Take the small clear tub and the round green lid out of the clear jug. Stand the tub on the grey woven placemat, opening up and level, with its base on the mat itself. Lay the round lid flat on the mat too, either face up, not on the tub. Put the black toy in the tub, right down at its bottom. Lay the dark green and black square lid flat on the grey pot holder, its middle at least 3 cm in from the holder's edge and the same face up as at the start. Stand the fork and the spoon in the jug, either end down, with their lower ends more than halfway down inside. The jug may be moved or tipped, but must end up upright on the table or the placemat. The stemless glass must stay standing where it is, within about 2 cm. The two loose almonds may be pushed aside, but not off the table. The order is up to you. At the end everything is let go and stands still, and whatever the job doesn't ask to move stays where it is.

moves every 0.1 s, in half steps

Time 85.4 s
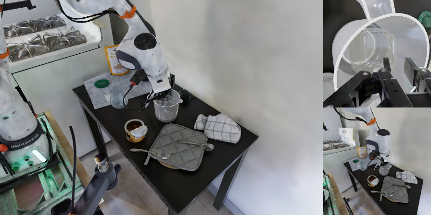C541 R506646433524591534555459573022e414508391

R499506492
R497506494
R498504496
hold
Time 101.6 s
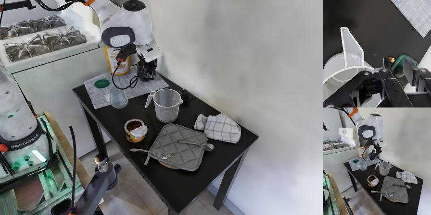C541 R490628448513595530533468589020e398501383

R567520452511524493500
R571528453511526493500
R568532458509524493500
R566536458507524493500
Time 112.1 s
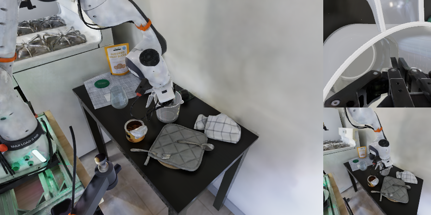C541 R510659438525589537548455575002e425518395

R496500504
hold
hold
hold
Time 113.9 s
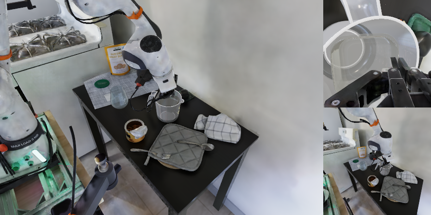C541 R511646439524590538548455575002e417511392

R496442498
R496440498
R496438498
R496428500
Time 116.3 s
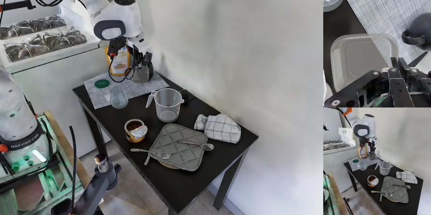C541 R472627468505594534505466594002e395500385

R444500553496470498498
R437500562496468496498
R450498554498474496498
R450506558498472498498
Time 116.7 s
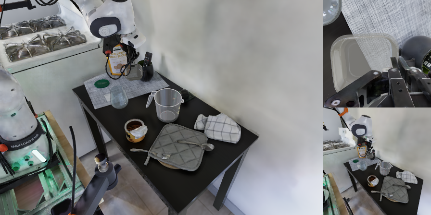C541 R461627475501595532491469595002e393500387

R448516558496468498498
R443524565494464499498
R462522557496472498498
R467536558496470498498
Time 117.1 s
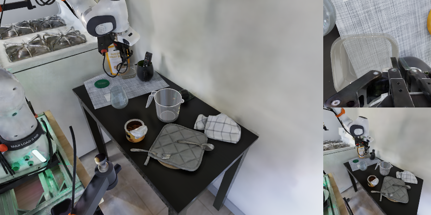C541 R452629480497596529480471594002e392500388

R471552558496466498498
R469564562494462499498
R471580562494462499498
R475590561494462501498
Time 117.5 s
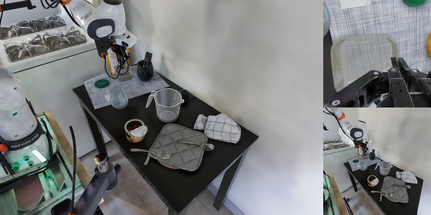C541 R445638485493597523464476590002e395503395

R481596561496462500498
R494574553500472498498
R498574553500472498498
R500572550502472496498
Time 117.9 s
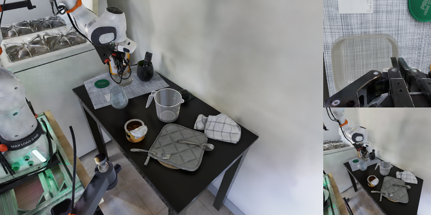C541 R440649488488598518452479585002e400508403

R500564548502476496498
R502564548502478498498
R501558546504480498498
R505550546504482498498
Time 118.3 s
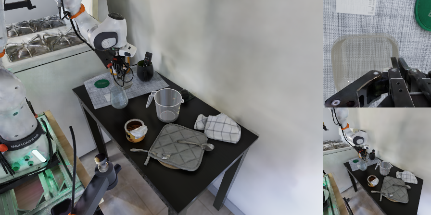C541 R438656489486598515445480581002e403512408

R507546541506486497498
R511540539505490495498
R510532537505492495498
R512528535506494497498
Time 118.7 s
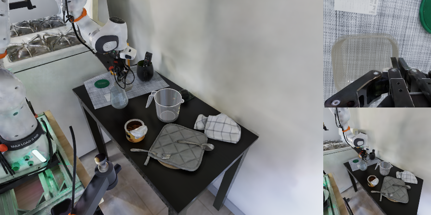C541 R438660490486598513442481579002e405514411

R512528535508494497498
R512526533508496497498
R512528533508496497498
R512528533508496497498
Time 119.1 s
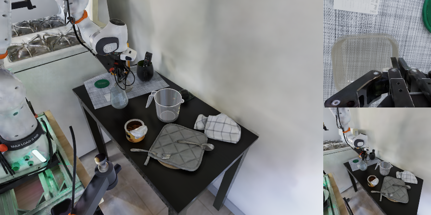C541 R438662490486598513442481579002e406515412

R512522533508496497498
R512520533508496497498
R510520531508496497498
R510520531506496497498
R510520531506496499498
R509520529506496499498
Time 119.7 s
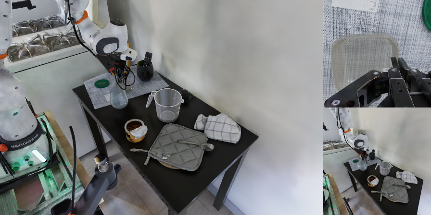C541 R438663492487598514441481578002e406516413

R509520527506498499498
R506516517
R505512509
R504508504
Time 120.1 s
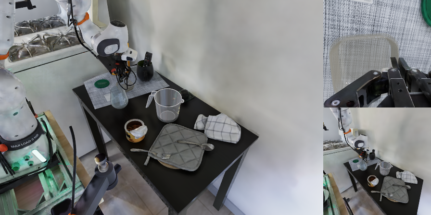C541 R439665495487598516440480577002e407518414

R502506500
R502504498
R500504498
R500502496
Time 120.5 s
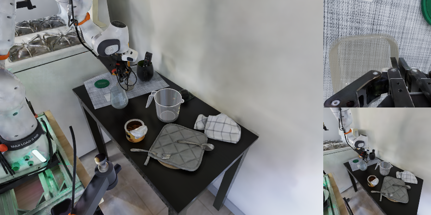C541 R439665495487598516440479577003e408518415

R500502496
R500502496
R500502496
R500502496
R500502496
R500502496
R500502496
R500500496500500500540
R500498496500500500540
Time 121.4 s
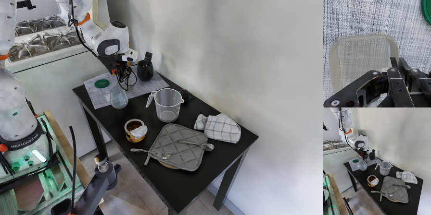C541 R439665495487598516440479577003e408518415

R500474496500500500540
R500442500500500500540
R512402499500500498540
R521372489500500496540
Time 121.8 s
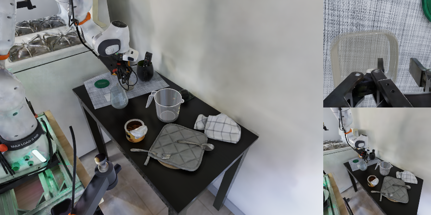C541 R441663496488598517440479577040e408517413

R539348471495500495537
R553336455493500493529
R539370455491502495521
R550380448491502495513
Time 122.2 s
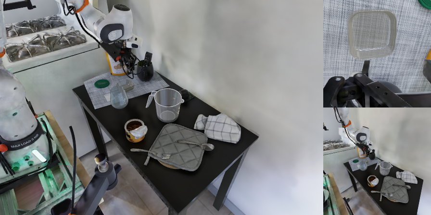C541 R449646494490598518439480576071e404510405

R562390444489504493505
R576408441489504493500
R584422442489504493500
R582436444489502493500
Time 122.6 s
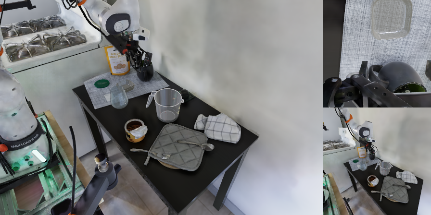C541 R460637489493598516439483577074e403507401

R553452457489500495500
R554464459491500495500
R560472461491500495500
R575478457491498495500
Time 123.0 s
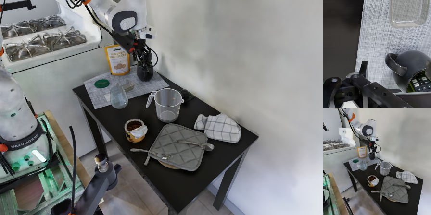C541 R471634483497599515439486578074e404508399

R560480465492498497500
R566482464492498497500
R570484466489498495500
R582484462489498495500
